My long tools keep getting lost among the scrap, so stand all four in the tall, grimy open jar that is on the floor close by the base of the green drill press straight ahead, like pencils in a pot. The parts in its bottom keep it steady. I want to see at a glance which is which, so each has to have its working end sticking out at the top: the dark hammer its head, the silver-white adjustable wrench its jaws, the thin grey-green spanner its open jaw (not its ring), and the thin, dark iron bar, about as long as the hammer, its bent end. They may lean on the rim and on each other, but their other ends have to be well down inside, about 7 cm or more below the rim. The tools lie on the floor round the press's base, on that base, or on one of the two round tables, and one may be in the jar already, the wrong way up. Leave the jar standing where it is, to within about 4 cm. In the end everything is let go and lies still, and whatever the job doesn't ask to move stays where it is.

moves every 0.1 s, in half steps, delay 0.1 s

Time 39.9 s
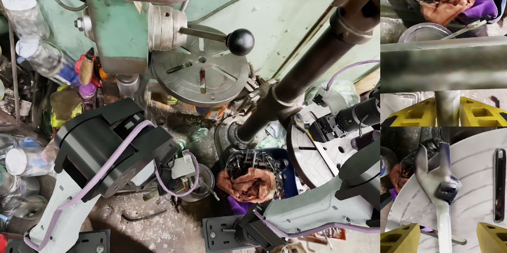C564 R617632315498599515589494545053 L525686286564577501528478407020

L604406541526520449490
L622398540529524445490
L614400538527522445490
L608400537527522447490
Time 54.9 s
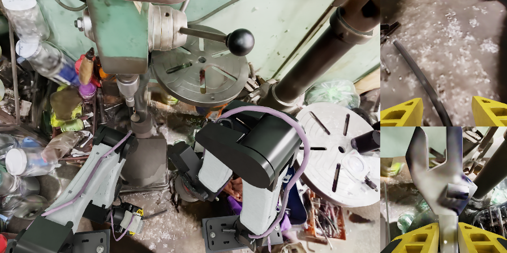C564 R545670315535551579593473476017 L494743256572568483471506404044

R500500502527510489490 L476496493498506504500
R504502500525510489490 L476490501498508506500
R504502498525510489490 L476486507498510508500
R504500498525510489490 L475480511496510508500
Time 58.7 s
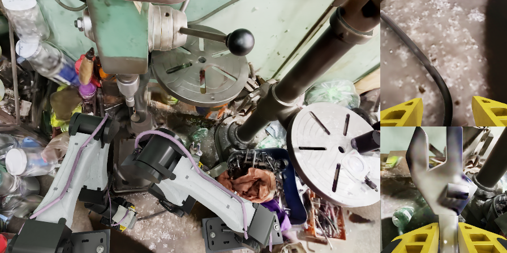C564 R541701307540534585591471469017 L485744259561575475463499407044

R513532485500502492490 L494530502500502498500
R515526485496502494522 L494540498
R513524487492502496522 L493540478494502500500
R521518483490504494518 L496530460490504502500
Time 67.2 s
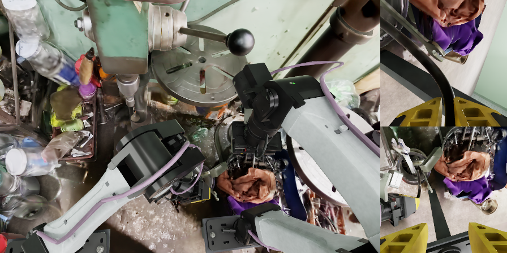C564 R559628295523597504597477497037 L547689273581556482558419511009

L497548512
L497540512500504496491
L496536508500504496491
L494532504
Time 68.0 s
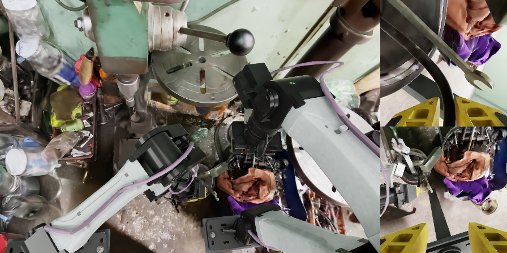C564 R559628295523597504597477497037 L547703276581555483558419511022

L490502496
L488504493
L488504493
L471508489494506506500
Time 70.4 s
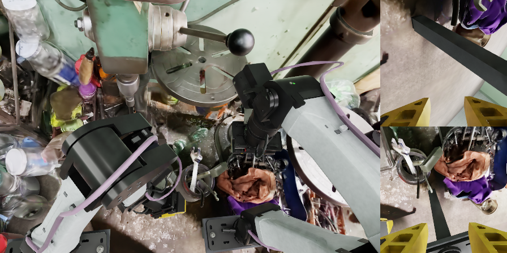C564 R559628295523597504597477497037 L523682261570567475571432519031

hold
hold
hold
hold
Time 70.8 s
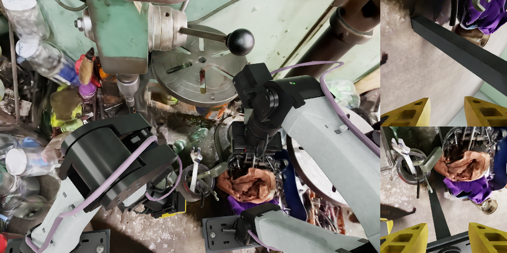C564 R559628295523597504597477497037 L524682261571567476571432519031

hold
hold
hold
hold
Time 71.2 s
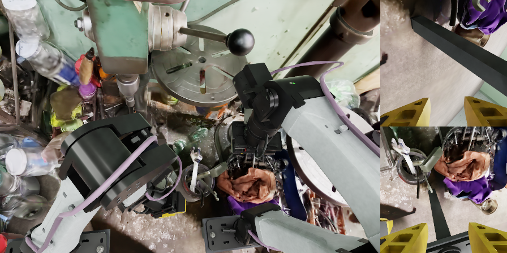C564 R559628295523597504597477497037 L524682261571567476571432519031

hold
hold
hold
hold
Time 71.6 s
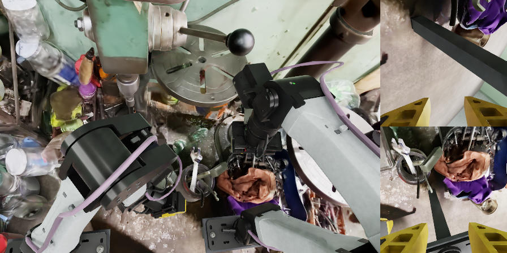C564 R559628295523597504597477497037 L524682261571567476571432519031

done
